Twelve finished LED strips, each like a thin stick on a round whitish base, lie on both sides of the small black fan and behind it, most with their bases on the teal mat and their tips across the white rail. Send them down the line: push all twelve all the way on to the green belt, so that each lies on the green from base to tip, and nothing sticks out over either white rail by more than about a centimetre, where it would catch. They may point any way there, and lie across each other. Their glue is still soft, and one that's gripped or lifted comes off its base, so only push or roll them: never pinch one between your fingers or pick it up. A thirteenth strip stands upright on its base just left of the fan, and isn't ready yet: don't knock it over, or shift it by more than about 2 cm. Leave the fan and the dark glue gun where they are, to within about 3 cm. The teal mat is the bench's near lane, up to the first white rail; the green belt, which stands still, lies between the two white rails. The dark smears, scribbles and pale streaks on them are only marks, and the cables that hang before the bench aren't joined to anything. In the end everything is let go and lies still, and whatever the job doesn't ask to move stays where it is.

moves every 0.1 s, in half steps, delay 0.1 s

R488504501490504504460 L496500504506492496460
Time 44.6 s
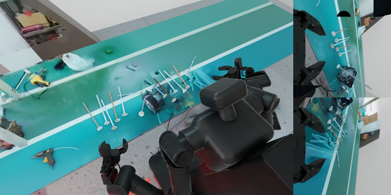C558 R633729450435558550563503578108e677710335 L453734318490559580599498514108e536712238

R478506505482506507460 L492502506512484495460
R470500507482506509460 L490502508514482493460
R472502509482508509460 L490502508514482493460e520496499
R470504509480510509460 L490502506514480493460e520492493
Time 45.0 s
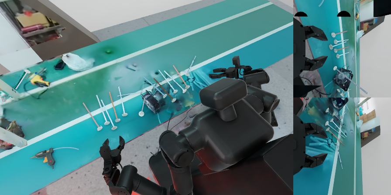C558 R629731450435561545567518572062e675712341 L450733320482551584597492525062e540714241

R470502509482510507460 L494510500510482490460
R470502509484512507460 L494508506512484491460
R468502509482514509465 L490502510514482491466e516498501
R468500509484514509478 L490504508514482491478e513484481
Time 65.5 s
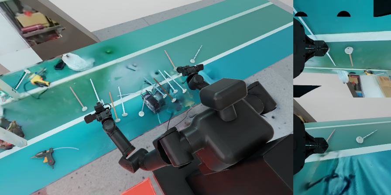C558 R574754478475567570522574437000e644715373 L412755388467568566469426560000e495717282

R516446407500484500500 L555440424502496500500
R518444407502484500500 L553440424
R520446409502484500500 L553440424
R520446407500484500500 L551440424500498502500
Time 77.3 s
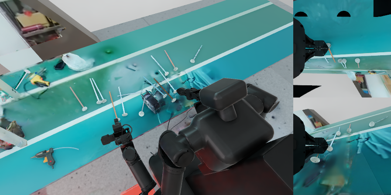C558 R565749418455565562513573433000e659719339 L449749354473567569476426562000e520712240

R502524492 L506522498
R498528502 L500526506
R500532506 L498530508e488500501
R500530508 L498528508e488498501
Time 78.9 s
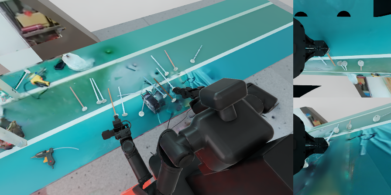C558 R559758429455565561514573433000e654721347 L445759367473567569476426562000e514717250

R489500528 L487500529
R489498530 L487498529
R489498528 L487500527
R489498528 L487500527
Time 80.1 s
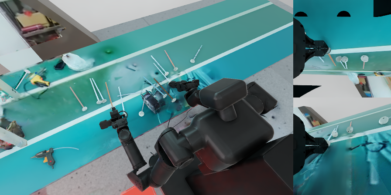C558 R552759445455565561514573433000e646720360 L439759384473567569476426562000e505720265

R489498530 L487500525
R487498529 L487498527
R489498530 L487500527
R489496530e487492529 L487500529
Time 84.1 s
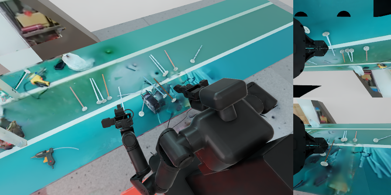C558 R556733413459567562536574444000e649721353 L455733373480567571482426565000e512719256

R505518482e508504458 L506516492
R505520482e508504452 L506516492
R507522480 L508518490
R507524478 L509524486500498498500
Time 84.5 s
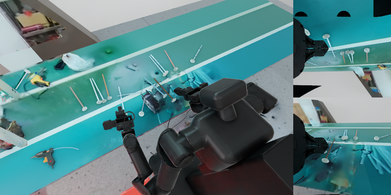C558 R557736410459567562536574444000e651722347 L456737371480567571482426565000e515718253

R507524476 L508522488e509490476
R507524476 L508522488e505488474
R507526476e511498466 L511524486
R507526476e509498466 L511524486
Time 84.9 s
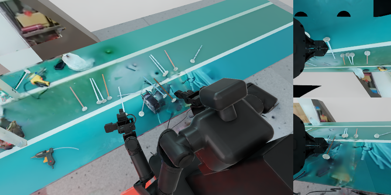C558 R558740406459567562536575444000e653721342 L458741369480567571481426564000e517717249

R507520482 L508518492
R505518484500502500500 L506518492
R505520482 L508522490
R503518482 L506518490e503492484
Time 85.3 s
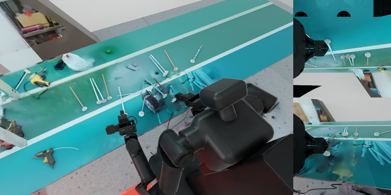C558 R559744402460567563536575444000e655721338 L459744367479567572482426564000e518716247

R500508492 L502510496e496494490
hold
hold
hold
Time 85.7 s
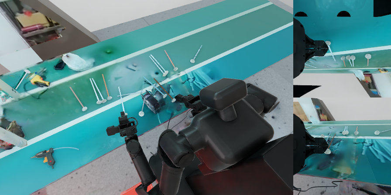C558 R559745401460567562536574443000e657720337 L460745367480567571481426564000e519716245

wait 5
R502508492494498508500 L504508494500498500500
R503516482487494515500 L508518490
R509518480487494513500 L510520490
R509516482487494513500 L510520488
R507518480487494517500 L510522488500498502500
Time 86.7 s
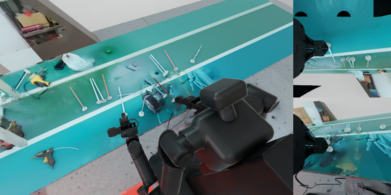C558 R559748398449567554530573438000e663718338 L461748365479567571481425564000e521715244

R511516484489494514500 L510522488e505488480
R508522494494496506500 L506524496e493490488
R504524506 L502528502
R500530508 L500532506
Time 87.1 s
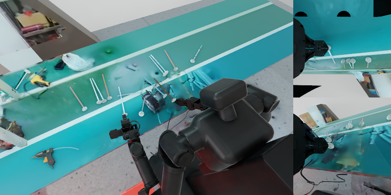C558 R559752396443566550526572436000e669715340 L462753364478567571481425564000e521714242

R500532508 L500528508
R500522506e496502492 L500520508
R495512514e488506496 L497512516
R489508522 L495506524e481506517
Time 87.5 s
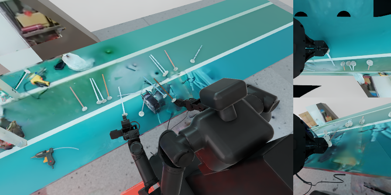C558 R559757397444566549527571435000e669715340 L461757366478567571481426564000e520715244

R487506527 L493504528e477508521
R485504527 L493506530
R485506527 L493506530
R489502520 L493504520
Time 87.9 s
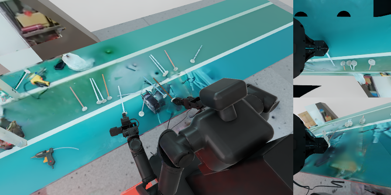C558 R556758402444566549527571435000e666717342 L460759371478567571481426564000e517717248

R491500520 L493502516
R489500522 L493500518
R487500529 L493498522
R485498529 L493498522
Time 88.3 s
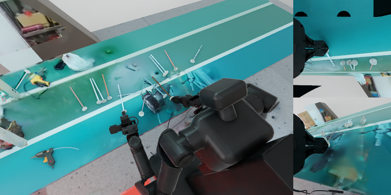C558 R553758406444566550527571435000e663718344 L458759375478567571481425564000e516718251

R485498529 L493500520
R485498527 L493500520
R487498527e478508505 L493500520
R487498527e478508505 L493500522
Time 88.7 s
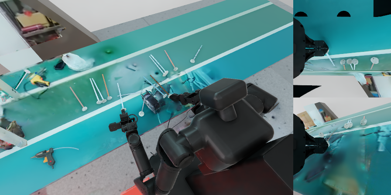C558 R550758411443566549527572436000e659719347 L457759379478567571481425564000e514719255

R489500528 L493500522
R487500529 L493500522
R485500529 L493500522
R485498529 L493500522
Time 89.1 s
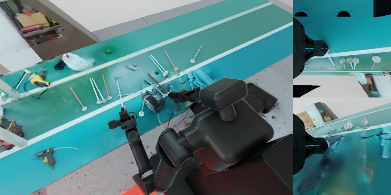C558 R547759417444566550527572436000e656720349 L456759383478567571481426564000e512720259

R487498527 L493498522
R487498527 L495498520
R487498527 L495500520
R487498527 L495500520
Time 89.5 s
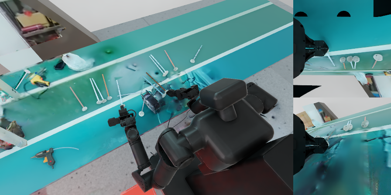C558 R545758422444566550527572436000e652721353 L455759387478567571481425564000e510721263

R487498527 L495500522
R487500527 L495500522
R485498527 L495500522
R485498529 L493500522
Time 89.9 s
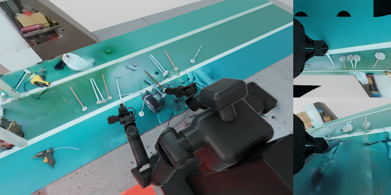C558 R542759427444566550527571436000e649721356 L453759391478567571481426564000e509722267

R487498527 L495500522
R487498527 L495500522
R487498527 L495500522
R485498529 L495500522
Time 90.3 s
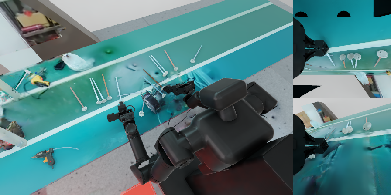C558 R539759432444566549527571435000e645720359 L452759395478567571481425564000e508722271

R487498529 L495500522
R487496529e485492529 L495500522
R487498529e485492531 L495500522
R487498527 L495500522
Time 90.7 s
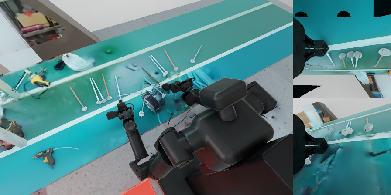C558 R536758438444566550527571435000e642720363 L451759399478567571481426564000e506722275

R487500525 L495500522
R483498525 L495500522
R485498527 L497500522
R487496529 L497498524
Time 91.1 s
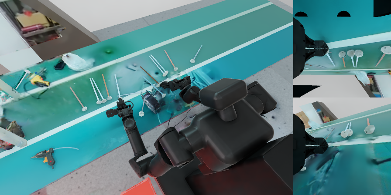C558 R533759442444566550527571436000e639719367 L449759403478567571481426564000e505722279

R487498529 L497498524
R485498529e485488529 L495498524
R485498527e487488529 L495500522
R487496527 L497500522
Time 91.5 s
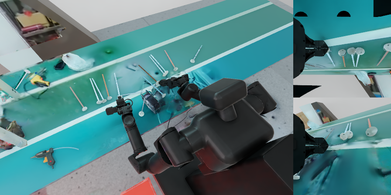C558 R530759448444566550527571435000e635717371 L448759408477567571481426564000e503722283

R487498527 L497500522e485494517
R485498525 L497498524e483492517
R485498527 L493498522
R487498527 L495498524
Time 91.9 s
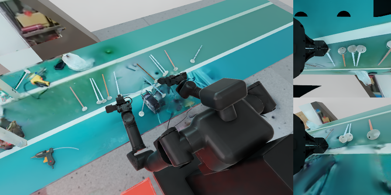C558 R527759453444566550527571436000e632715375 L447759412478567571481426564000e501721287

R487496529 L495498524
R487498527e485484527 L497498524
R505472480500498500500e518494511 L493464484
R525448433500494498500 L488430447
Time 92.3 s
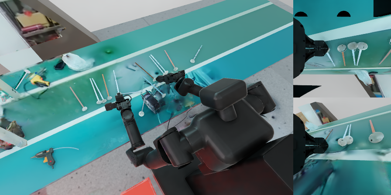C558 R526757455444566550527571435000e632714377 L446758414478567571480426564000e500720288

R528442405500490500500 L477410429502500500540
R530444403500490500500 L481412429502500500540
R532444405500492500500 L481412429502500502540
R530442405500492500500 L483412429500500502540
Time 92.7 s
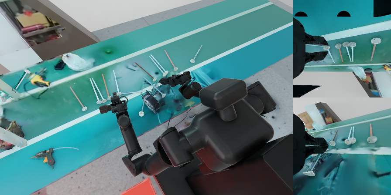C558 R532744437442566547531571437000e641715374 L442740399479567571480426564038e497718278

R530444405498490500500 L481410427500500502540
R530444405498490502500e533510465 L481410429502500502540
R518466445500494502500e517510471 L488446457502500502540
R505494478 L495480486500500502532
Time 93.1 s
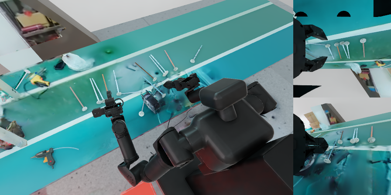C558 R537734420439566543534571439000e647716371 L438725387478567571480425564088e495716270

L504500498500502500520
L502498500500502502509e508506504
Le508506506
hold
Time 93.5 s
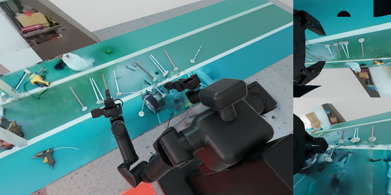C558 R538734420439566543534571439000e648717369 L439725386478567571481426564108e495716269

hold
hold
R505522480498498500500
R508544460496496500500
R510556448492496500500
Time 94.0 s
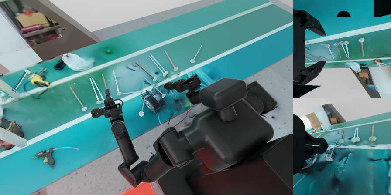C558 R538737417438566542534571439000e650717367 L439725386478567571481426564108e495716270

R512556448492496500500
R512558448492494500500
R512556448494494500500
R503558474e515504465
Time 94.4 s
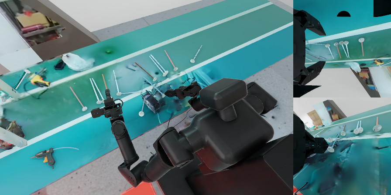C558 R540748408436567537535569437000e655718361 L439725386478567571481426564108e495716270

R494564498e501506474
R481548531
R468528551
R472506541
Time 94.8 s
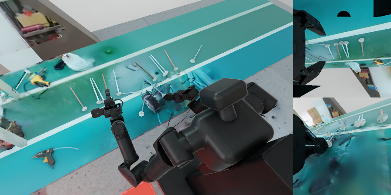C558 R536758411436568536537568436000e653719359 L439725386478567571481426564108e495716270

R472500543
R462500548
R462494556
R460496556
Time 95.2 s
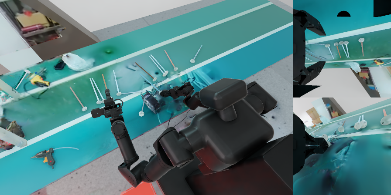C558 R530758420436568536536568436000e646719364 L439725386478567571481426564108e495716270

R456498558
R460496554
R460494554
R458498558
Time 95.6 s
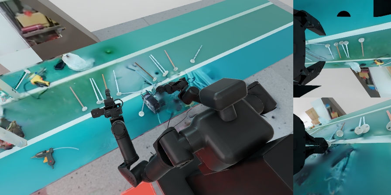C558 R522758430436568536537568436000e636718370 L439725386478567571481426564108e495716270

R462494556
R462496556
R458498558
R460496554
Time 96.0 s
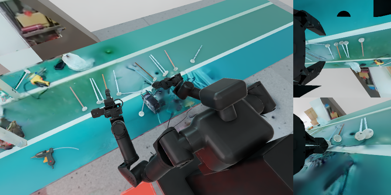C558 R514759441436568536537568436000e627714376 L439725386478567571481426564108e495716270

R460494554
R458496558
R462494554e456462542
R488470492500498498500e499484522
